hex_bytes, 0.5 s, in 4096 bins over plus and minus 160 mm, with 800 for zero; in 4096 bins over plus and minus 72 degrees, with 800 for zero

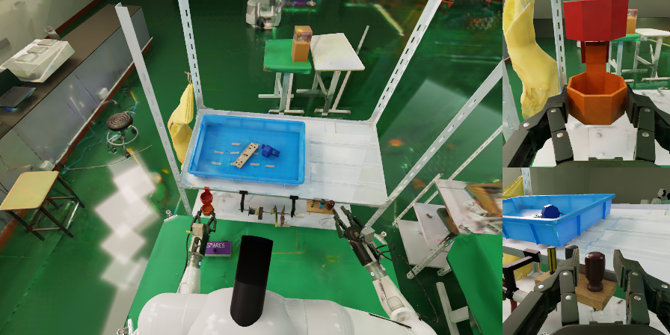R 405 957 578, -38 -14 92, 93 -4 38, 37. L -190 1129 674, 11 -2 99, 99 -2 -11, 56. Camera 1281, 2 76 65, 100 -3 0

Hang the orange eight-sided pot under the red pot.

80080080080080080099183B7FE8EE80A80C7F9D74
